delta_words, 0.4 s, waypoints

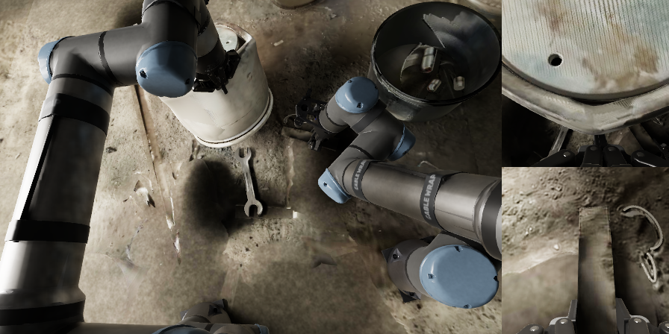R 38 823 333, -27 96 10, 35 0 94, 38. L -177 551 368, -2 100 3, 83 0 55, 0. Camera 847, -19 94 28, 98 19 0

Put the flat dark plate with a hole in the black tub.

R right 65 up 120 away 15 cw 10 close 38 L left 2 up 1 away 2 tipaway 0
